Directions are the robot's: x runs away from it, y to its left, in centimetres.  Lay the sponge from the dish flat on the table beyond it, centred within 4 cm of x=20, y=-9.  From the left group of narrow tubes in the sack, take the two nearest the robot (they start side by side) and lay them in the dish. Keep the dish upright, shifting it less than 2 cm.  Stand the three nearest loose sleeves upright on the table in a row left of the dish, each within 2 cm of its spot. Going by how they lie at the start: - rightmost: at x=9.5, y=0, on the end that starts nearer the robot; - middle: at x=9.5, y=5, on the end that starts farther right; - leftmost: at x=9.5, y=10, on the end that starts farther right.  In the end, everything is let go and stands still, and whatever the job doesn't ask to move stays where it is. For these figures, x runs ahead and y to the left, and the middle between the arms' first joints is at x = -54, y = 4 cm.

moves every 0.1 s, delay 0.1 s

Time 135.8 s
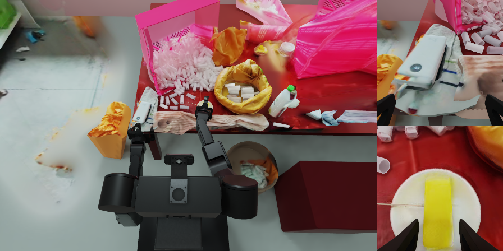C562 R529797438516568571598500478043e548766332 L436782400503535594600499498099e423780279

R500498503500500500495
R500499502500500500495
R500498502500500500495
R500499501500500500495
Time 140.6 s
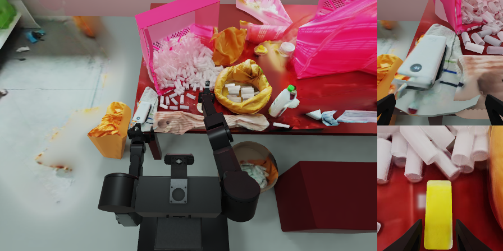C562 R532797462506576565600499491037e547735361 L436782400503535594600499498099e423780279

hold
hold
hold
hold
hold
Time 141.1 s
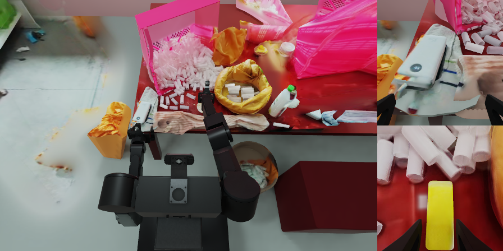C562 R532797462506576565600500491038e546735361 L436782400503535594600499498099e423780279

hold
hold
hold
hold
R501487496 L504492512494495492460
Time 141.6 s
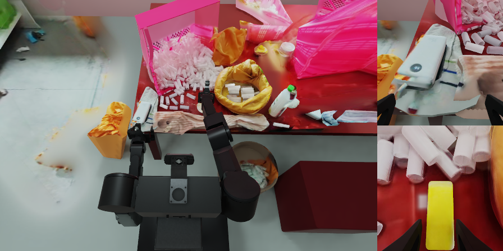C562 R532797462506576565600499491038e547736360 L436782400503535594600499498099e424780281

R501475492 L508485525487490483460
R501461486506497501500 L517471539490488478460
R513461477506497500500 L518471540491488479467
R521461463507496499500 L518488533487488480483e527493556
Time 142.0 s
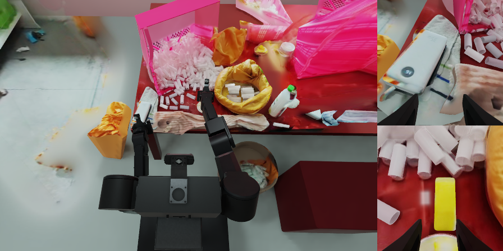C562 R531787456504578563600501492038e553745352 L441776409500553585596475516036e435780297

R522459454509496499500 L521499532485489480495e522488554
R524465443510495499500 L525500533486491481500
R527472435510494500500 L532500534486490479500
R531480429509494499500 L531502533485489479500e518477553
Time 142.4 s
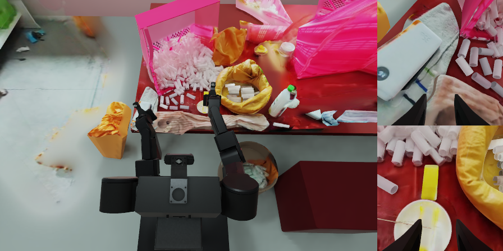C562 R539777439501573568600501497038e568758335 L449775421504570571581456539030e445775318

R533485427509495500500 L526503532484489479500e506473552
R532484432509495500500 L526504530484491482500
R529484434508495500500 L530505528485491481500
R519487459505498500500 L540510522484491479500
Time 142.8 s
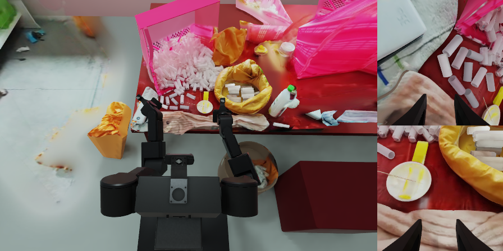C562 R549774415497568574600500504038e581766315 L456775430512580558560447560030e451767334

R509492482e507503481 L531511511489496487500e502482523
R501491498 L532511509489495487500e499482521
R501493499e498502497 L512508505493496496500e495488514
R503494498 L523508509490495489500
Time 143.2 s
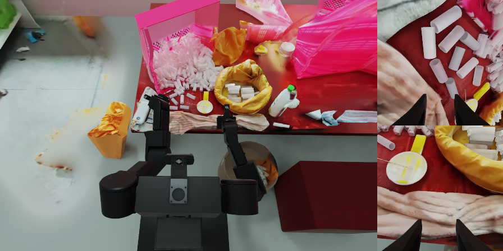C562 R552773408496566575600500505038e586767306 L470780435526585545541448575030e456758344

R503494498e501501496 L516504507493495492500e504486514
R502497498e501501497 L511500505496499496500e497491510
R502498499e501501498 L504501500e492498503
R502500499 L519507504493496493500
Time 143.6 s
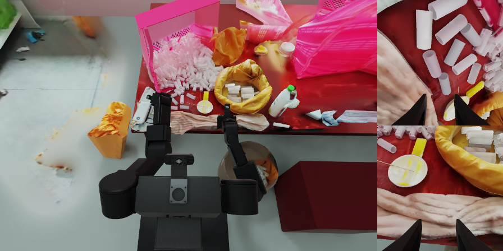C562 R552772408496565576600500505038e586767306 L475779436531585541533449580030e456754348

Re500501498 L513508505493495494500e503488510
R500502499e500500498 L510502503496499496500e497492508
R500502499 L519506504495498494500
Re500500498 L515508504495497494500e504490508
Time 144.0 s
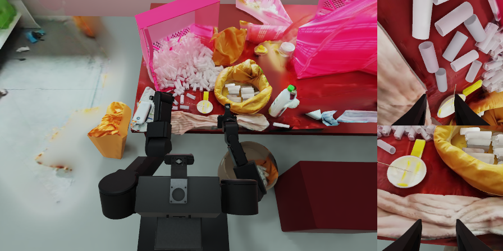C562 R552771408497565576600500505038e586767306 L479782438535586538525452584030e456751351

Re501500498 L511503501496499496500e499493506
Re500500498 L504499500e495497503
L516505505495498494500
Re501500499 L513506505495497494500e503488509
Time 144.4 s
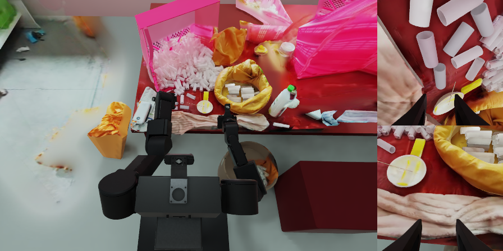C562 R552772408497565576600500505038e586767306 L483784439538585535519455587030e457748353

L516510505495498494500
Re501500499 L510510502e499494505
L517515501496500496500
L507510503
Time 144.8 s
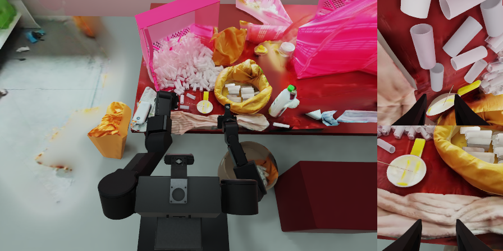C562 R552772408497565576600500505038e586767306 L487788441541585534515457589030e457745356

L507504499497501498500
L503499500
L503498501
L502498501
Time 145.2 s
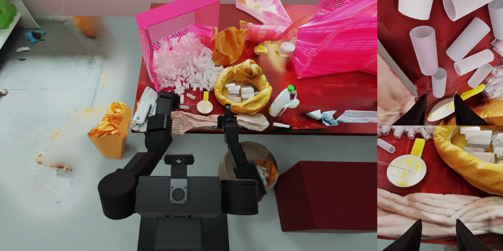C562 R552772408497565576600500505038e586767306 L488790441542585532515459590030e457744356

L502498501
L501498501
hold
hold
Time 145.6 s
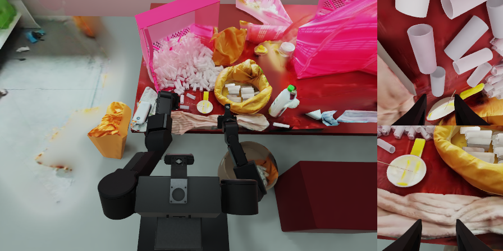C562 R552772408497565576600500505038e586767306 L488789441542585532515459590030e457744357

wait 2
Re501500499 Le498500500
L504507502500499502500
Re501500499 L502508501500499504500e500499501
L508510499499499502500
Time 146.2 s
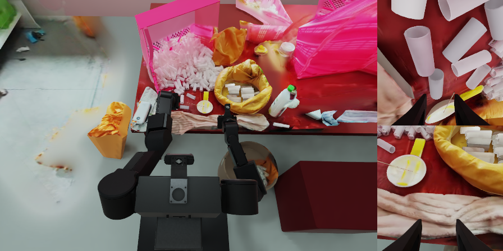C562 R552772408497565576600500505038e586767306 L489790442541585532514459590030e457743357

L504511502501499504500
L509512499
L510510500499500501500
L511508500
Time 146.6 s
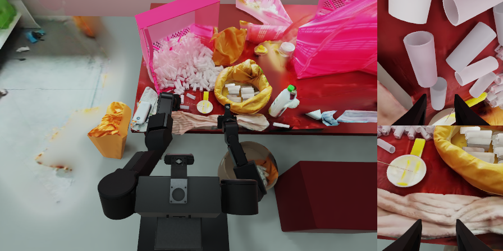C562 R552772408497565576600500505038e586767306 L489794443537587534514459590030e458743358

L511505499499501500500
L508506499
L508507499e494497503
L507507500e492495505
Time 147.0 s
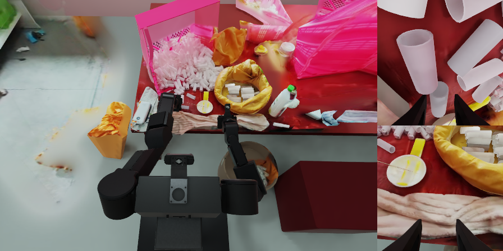C562 R552772408497565576600500504038e586767306 L493796443538586533513459590030e458740359

L497507501500501504500
L494504501
L494502501
L494501501
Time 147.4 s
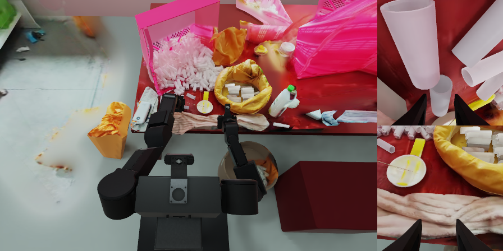C562 R552772408497565576600500504038e586767306 L495798443538587532515460590030e457739360

L494501501
L494501501
L495501501
L497500501
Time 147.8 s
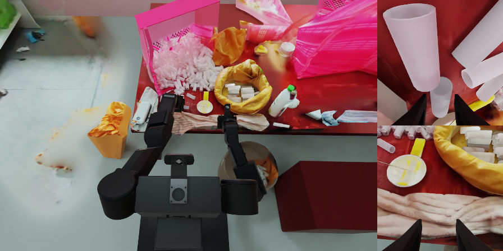C562 R552772408497565576600500505038e586767306 L495798443537587533514460590030e457739360

hold
hold
hold
hold
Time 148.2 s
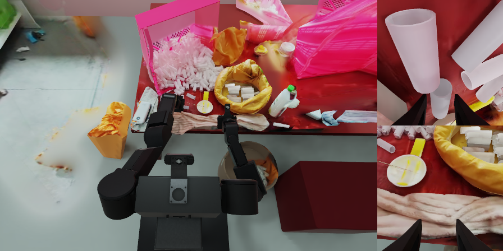C562 R552772408497565576600500505038e586767306 L494798443537587533515460590030e457739360

hold
L498500501
L496500501
L494501500
L494501501
L497501501501500500496
L499502501
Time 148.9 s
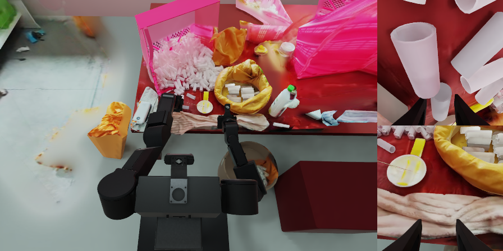C562 R552772408497565576600500505038e586767306 L492798444537587533515460590030e456739360

L501500502
L501502500
L500503499e495497503
L501504497e495498502
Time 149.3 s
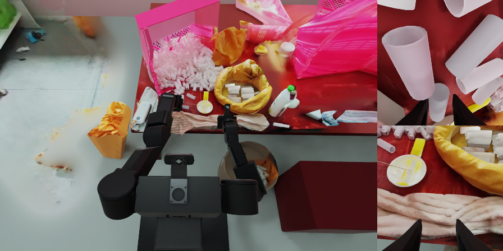C562 R552772408497565576600500505038e586767306 L493798445538586535513458590026e456739361

L495505498499501503500
L499503498
L503503497
L502499500500500499495
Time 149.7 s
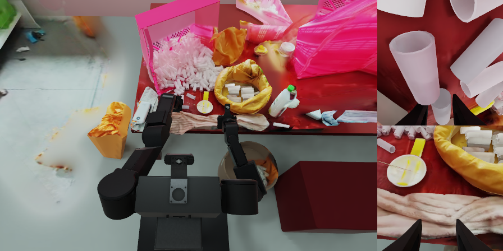C562 R552772408497565576600500505038e586767306 L492799444536587533515459590026e454738361

L501499500500500499495
L500499501500500500495
L500499501500500500495
L499500500500500500495
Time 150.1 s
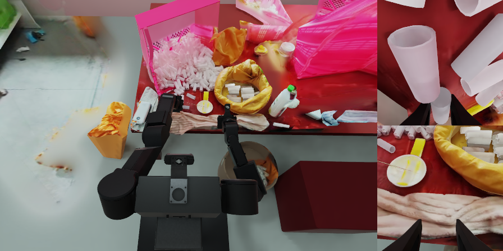C562 R552772408497565576600500505038e586767306 L493799444537587533515459590020e454738361

L499500500500500500495
L499499501500500500508
hold
hold
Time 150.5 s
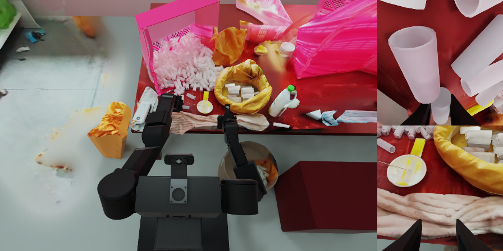C562 R552772408497565576600500505038e586767306 L492799444537587533514459590020e454738361

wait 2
L503489500502501502500
L505479501504503504500
L508472506511506507500
L516478499511508509500
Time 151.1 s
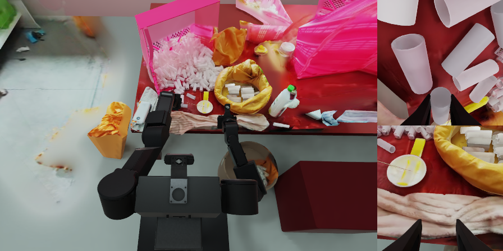C562 R552772408497565576600500505038e586767306 L490794445534588535518458589020e454739360

L519485495514512513500
L517488495517515516500
L515488495519515518500e495522484
L517488494519516518500e490519486
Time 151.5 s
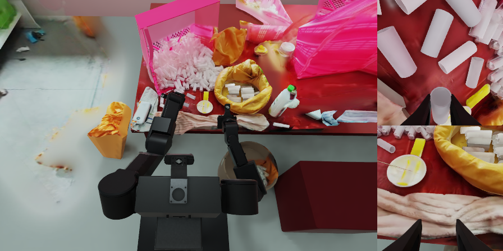C562 R552772408497565576600500505038e586767306 L494789444523586546541448575020e457746356

L512487496520517520500
L505489496519515518500
L509491493518516518500
L514492491518516518500
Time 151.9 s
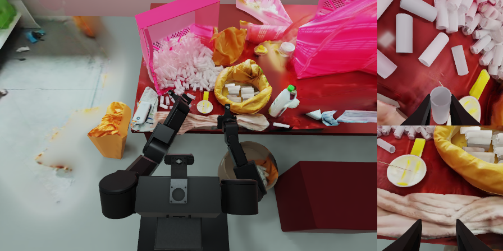C562 R552772408497565576600500505038e586767306 L498784443513574566572447545020e452751352

L514491492518516518500
L513491491518516518500e479504497
L511495492518516519500e478502499
L512497493518517519500
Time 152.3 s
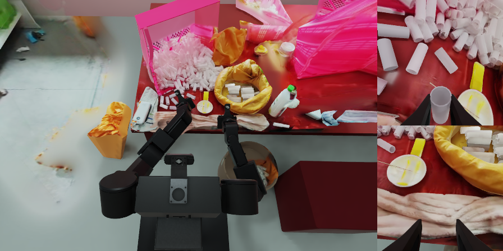C562 R552772408497565576600500505038e586767306 L501780442511557581591462515020e446753350

L513502492517516518500
L514506491516517518500
L512511491514515518500
L508513493514513517500
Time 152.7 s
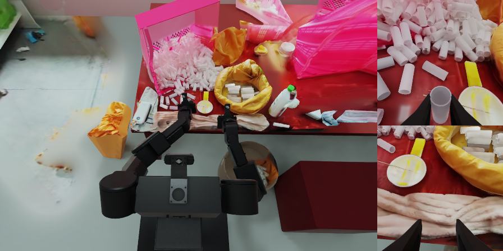C562 R552772408497565576600500505038e586767306 L505778442518537591598486487020e440753351

L508520494508510512500
L502528495504505508500
L499521496501502505500
L501516493498501502500
